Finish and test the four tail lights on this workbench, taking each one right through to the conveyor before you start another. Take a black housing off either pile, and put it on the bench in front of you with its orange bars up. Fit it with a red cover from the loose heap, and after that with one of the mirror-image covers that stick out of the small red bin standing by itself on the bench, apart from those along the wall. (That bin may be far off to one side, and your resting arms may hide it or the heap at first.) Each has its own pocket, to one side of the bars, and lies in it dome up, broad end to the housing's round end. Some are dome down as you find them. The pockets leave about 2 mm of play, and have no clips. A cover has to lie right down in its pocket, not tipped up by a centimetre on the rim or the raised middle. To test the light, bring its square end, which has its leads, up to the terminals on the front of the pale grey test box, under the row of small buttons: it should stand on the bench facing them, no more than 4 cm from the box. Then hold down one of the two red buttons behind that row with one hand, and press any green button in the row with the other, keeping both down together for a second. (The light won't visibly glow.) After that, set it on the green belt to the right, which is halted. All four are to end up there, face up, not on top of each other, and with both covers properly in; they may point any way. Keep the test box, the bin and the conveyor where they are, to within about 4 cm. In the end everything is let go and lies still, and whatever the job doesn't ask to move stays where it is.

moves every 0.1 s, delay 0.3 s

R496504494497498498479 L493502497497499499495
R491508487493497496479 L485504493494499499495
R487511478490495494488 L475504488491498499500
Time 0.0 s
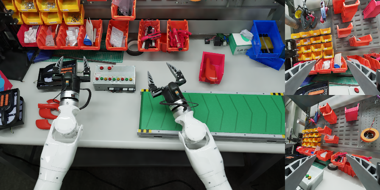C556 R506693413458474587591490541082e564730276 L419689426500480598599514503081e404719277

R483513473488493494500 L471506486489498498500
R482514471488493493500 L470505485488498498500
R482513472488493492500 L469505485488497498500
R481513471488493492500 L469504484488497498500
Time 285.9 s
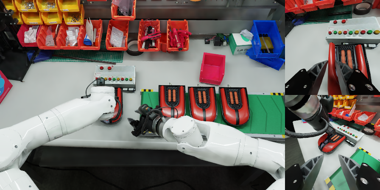C556 R480716369437553556566500575039e598668298 L442725397478579557597520509019e401648305

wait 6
L501503500499500501490
L502507500
L501509499499501502490
L500507499
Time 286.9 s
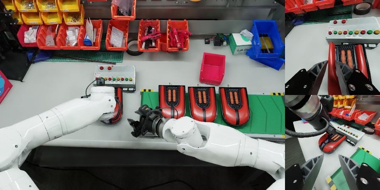C556 R480716369436553556566500575039e598669298 L442725397478579557597521509019e402647305

L500506499
L500507500
L499509499
L500507499
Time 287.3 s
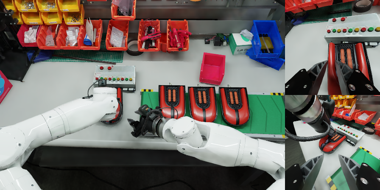C556 R480716369436553556566500575039e598669298 L443727397477579557597522509019e403647306

L500504499
hold
hold
hold
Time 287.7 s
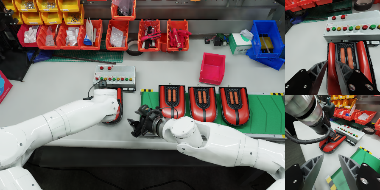C556 R480716369436553556566500575039e598669298 L443729397477579557597522509019e403648306

L500501500499500500527
L500500500499500500527
L501501500500500500520
L504502498500501500506
L503503498
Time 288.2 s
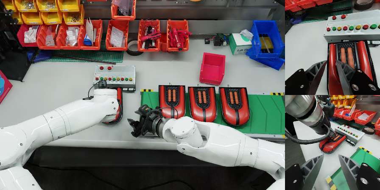C556 R480716369436553556566500575039e598669298 L442729397476579557597523509032e403648307

L501503498
L501503498
L502491496
L503480494
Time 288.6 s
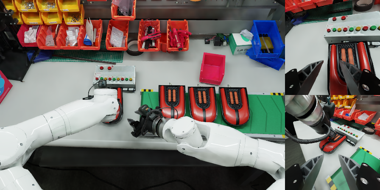C556 R480716369436553556566500575039e598669298 L442729397476578557597523509043e403648306

L502470495
L500467498
L499478499
L498489501
L497496501
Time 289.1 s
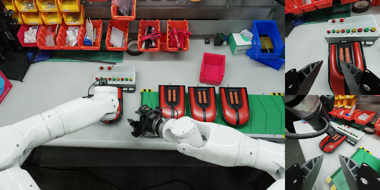C556 R480716369436553556566500575039e598669298 L444723394477580556597523508045e403645305

L497497501
L496497501
L497497501
L499498501
hold
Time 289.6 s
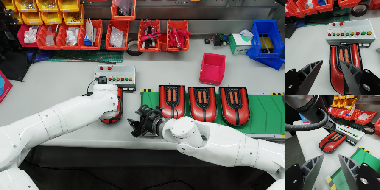C556 R480716369436553556566500575039e598669298 L444719394477579557597523508045e402644305

hold
hold
R500499509499501499461 L499498508501501498460
R500498517498502498461 L498497516503503497460
R500495530497504496475 L496497525505504495468
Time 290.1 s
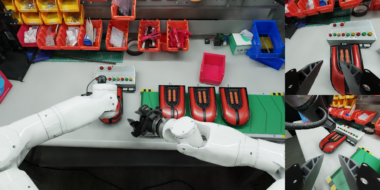C556 R480716369436553556566500575039e597669298 L444719394476579557597523508045e402644304

R500495536496505495495 L496499529505506494488
R499492540497505496500 L494498531505506494500
R500493539496504496500 L494498531505505494500
R500494539496504495500 L494498531505505494500
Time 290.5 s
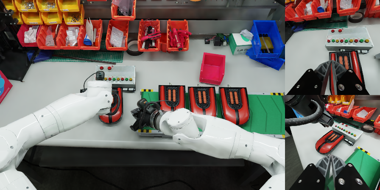C556 R479717376441559555569501573000e593667302 L444717402484577562598518504000e400645303

R499493540496505495500 L494499531506506494500
R499493539496505496500e470494519 L493499531506506494500
R499493538496505496500e469492517 L494499530505505494500
R499495524497503498500 L494500519503502497500e499511502
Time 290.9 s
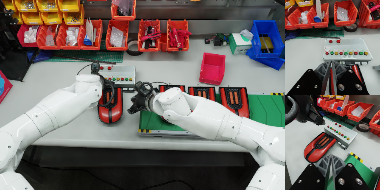C556 R479715391448566554573501568000e584664310 L443715415497572569599509495000e398648303

R499495520498502498500 L496500515503502497500e500511503
R501498522497503497500 L500501516503504496500
R501497523498503497500 L495500517503503497500
R500497515499502498500e484486505 L497501511
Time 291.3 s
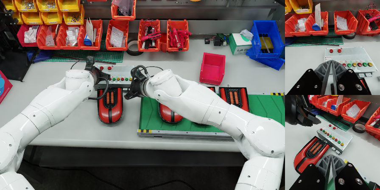C556 R478713402454571553576501564000e574661316 L441714425506567574599504489000e398651303

R501498513499502498500e486484503 L499502504
R502497513499502498500 L500502501
R502498512
R501499510499501498500 L500502500
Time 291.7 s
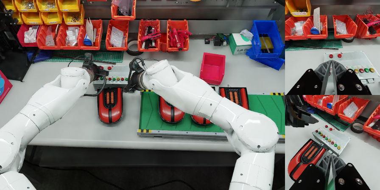C556 R478713409457574552578501562000e567658318 L440713430511564576599501486000e398653304

R502499509e487488502 L501502499
R501497509499501499500e488487501 L501502499
R504497510 L501502499
R502498508500501498500
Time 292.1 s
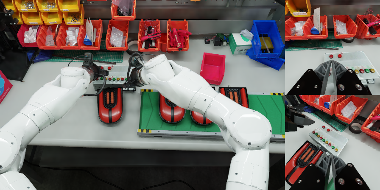C556 R478713413460576551579501561000e562655319 L440713430511564576599501486000e398653304

R501499504
R500499502
R502499501
R502499501
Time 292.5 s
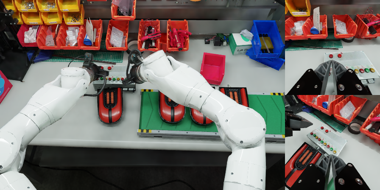C556 R478712415461577551580501560000e558653320 L440713430511564576599501485000e398653304

R502499501
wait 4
R497507506 L500510512
R493513511 L501520523
R490519512 L501526527
R490518510 L499524526
R494513507 L498515517
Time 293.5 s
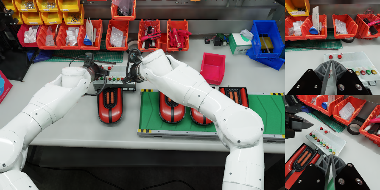C556 R478713417462577552580500560000e556653320 L441716433511564576599501485000e400654306

R494513507e484501502 L498511507
R493514509e480502502 L499509502
R495511508 L500508500
R497509504 L500509500
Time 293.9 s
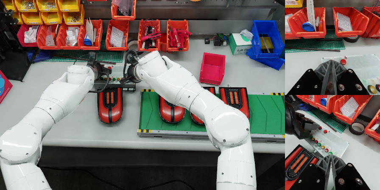C556 R475719421462577551580500560000e550656322 L441724441511564576599501485000e408659312

R499510500 L500512500
R499510499 L500514499
R499510499 L499513497
R499510499 L499512496
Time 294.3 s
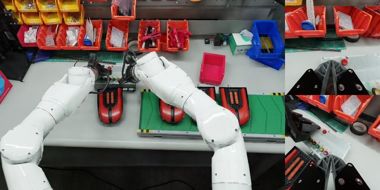C556 R473722424462577552580500560000e545657322 L441725442511563577599501486000e408660312

R499510499 L499512495
R499511499 L499512495
R500511498 L499512495
R500510497 L499512495
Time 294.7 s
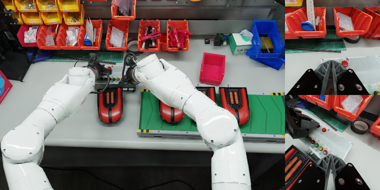C556 R473725424462576552580500560000e545658322 L441726443511562578599500486000e409661313

R500510496 L499512495
R500510496 L499512495
R500510496 L499512495
R501510496 L499512495
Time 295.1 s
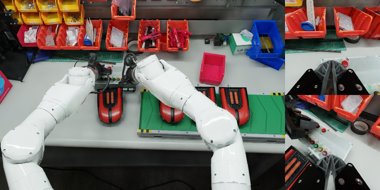C556 R473725424461576553580500560000e545658322 L441726443511562578599500486000e409661313

R501510496 L499512495
R500510496e498499500 L499512495
R500510496e498499500 L499512495
R501510496 L499512495
R501510495 L499512495
R501510495 L499512495
R501510495 L499512495
R501510495 L499512495
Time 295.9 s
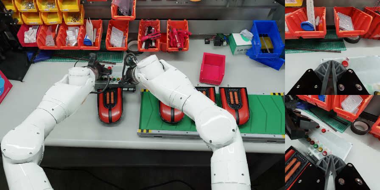C556 R473725425461575553580500560000e545657322 L441726443511562578599500486000e408660312

R501510495 L499512495
R501510495 L499512495
R501510495 L499512495
R501510495 L499512495
R501510495 L499512495
R501501495498500499540 L499504495497500500540
R501492495498500499540 L499496495497500500540
R499483489496503503540 L500486489498503500540
R497475485496506506520 L500475487500506500521
R497484478494509510507 L493476480501509500508
R496497471492510512500 L492485472501512499500
R498506467491511513500 L490494467500513499500
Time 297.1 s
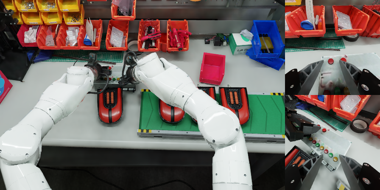C556 R474721422462577551583503556046e547656322 L441723440513565575599500483045e406659311

R497506466491511513500 L491495467500513500500
R498506467490511512500 L491495467500513500500
R498506467490512512500 L491495468500513499500e475504473
R498506467491512513500 L490495468500512499500e478506474
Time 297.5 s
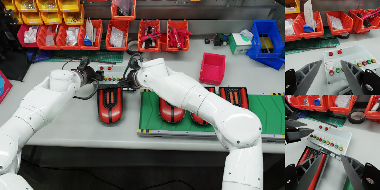C556 R473719411458576549588523541050e559656320 L438718429526564573594500466049e395655301

R497506466491511513500 L491494468500512498500
R498506468491511512500 L492494468500513499500
R498506469491511511500 L490493469501513500500
R499504480495506506500 L490494469501513499500
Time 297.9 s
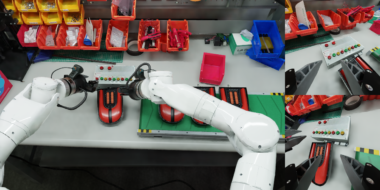C556 R473721399453574547588543520050e569659317 L435717415539564566586500449049e386656291

R499502492e505508498 L490494469501512499500
Re501507500 L489495469501512499500
R499501498 L491494469501513499500
L493496483500507500500
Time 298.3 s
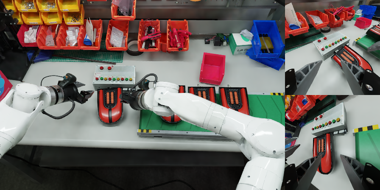C556 R473723390450573546584554506050e576662315 L432716402552563558574500433049e380656282

L492495487500505500500
L494495483500507500500
L492496483501507499500
L495497490501504499500
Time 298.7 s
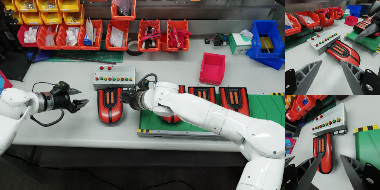C556 R473723390450573546584554506050e576663315 L430715391560563549563500423049e377657276

L494498492500503500500
L496497491500504500500
L495496493501503500500
L496497494501502500500
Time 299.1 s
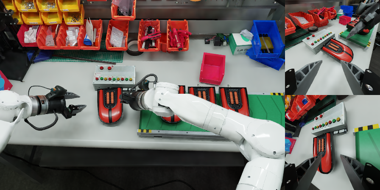C556 R473723390450573546584554506050e576664315 L428714385565562544556500417049e376658274

L496497494500502500500
L498497493500503499500
L497497494501503499500
L496498497
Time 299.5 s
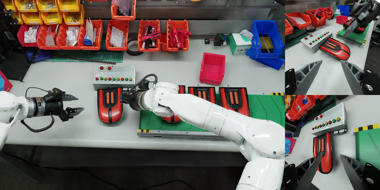C556 R473723390450573546584554506050e576664315 L427714382567562541552500415049e376658272

L497499499
L498498500
L499498500
hold
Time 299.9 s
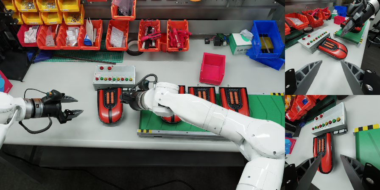C556 R473723390450573546584554506050e576664315 L426713380568562539549500413049e376658272

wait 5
R493507505
R488513509500500501500
R488514508
R492513507
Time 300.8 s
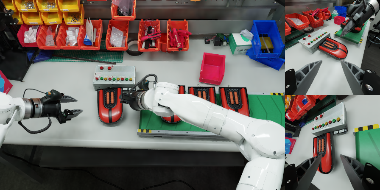C556 R473723390450573546584554506050e576664315 L426713380568561539550501413049e376658271

R492511507
R493510505
R495509504
R495507504
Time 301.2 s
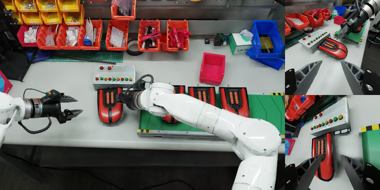C556 R469727393449572547583555506050e572666317 L426713380568561539550500413049e376658271

R495507503
R495507503
R496507504
R497505502
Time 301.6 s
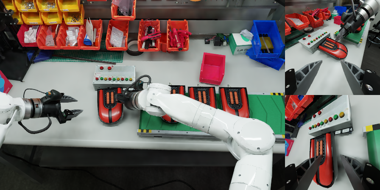C556 R467730395449572547583555506050e569667318 L426713380568561539550500413049e376658271

R499502501
R499501500
hold
hold
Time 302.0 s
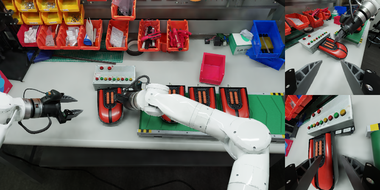C556 R465732396449573546583555506050e567668319 L426713380568561539550500413049e376658271

R499501500500500500463
R500501500500500500463
R500500500500500500476
R501501500500500500488
R501501500500500500489
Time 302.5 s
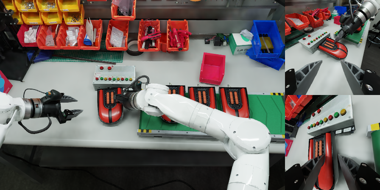C556 R465732396449572546583555506032e567668319 L426713380568561539550500413049e376658271

R501501499500500500489
R501501499
hold
hold
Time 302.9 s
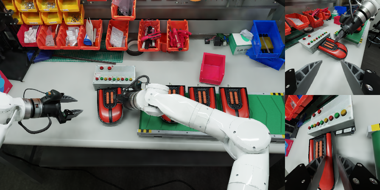C556 R465732396449572547583555506025e567668319 L426713380568561539550500413049e376658271

hold
R500493499
R500484498
R499470497
R497458498
R499453500
R502454500
R509457501
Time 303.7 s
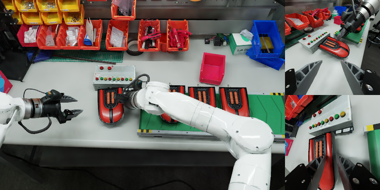C556 R466727394450574545584554505025e568666318 L426713380568561539550500413049e376658271

R513459501e512496495
R522467500501501501490e517502492
R526473499
R531482498501502502490
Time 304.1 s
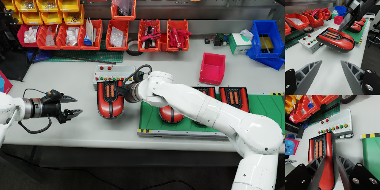C556 R469713393450574545584554505025e571660317 L426713380568561539550500413049e376658271

R533484499501503501490
R534486498
R533486498502501501490e523508484
R534487499502502502490e523510483
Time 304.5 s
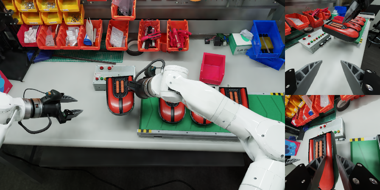C556 R481707392451574546584554503025e580661313 L426713380568561539550500413049e376658271

R533490498501502502490
R534491498
R534490498501502501490
R534489498501502502490
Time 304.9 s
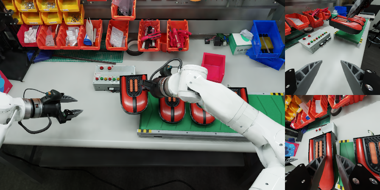C556 R495704391452573548584554502025e589663306 L426713380568561539550500413049e376658271

R534489498501502502490
R534490498e515507482
R534491498501502501490e514508482
R534492498
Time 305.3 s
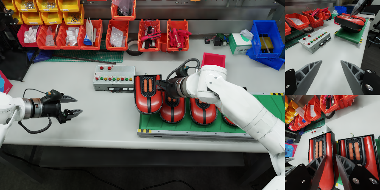C556 R510703390453574548584554500025e596664299 L426713380568561539550500413049e376658271

R534493498501502501490
R534492499502502501490
R535492499501502501490
R535492498501502501490
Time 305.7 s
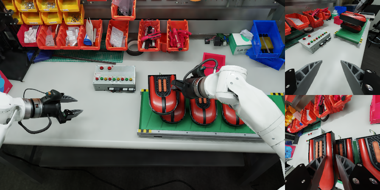C556 R524702389454574549584554498025e602665292 L426713380568561539550500413049e376658271

R536492499501503501490
R536492500502503501490
R536492500502503501490
R536492499501502501490
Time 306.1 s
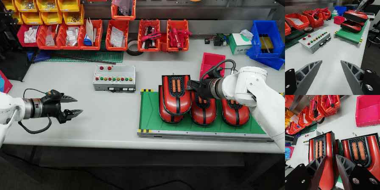C556 R538702387455574550584554497025e607666284 L426713380568561539550500413049e376658271

R537492499501502501490
R537492500501503501490
R537492500501503501490
R536492499502502501490
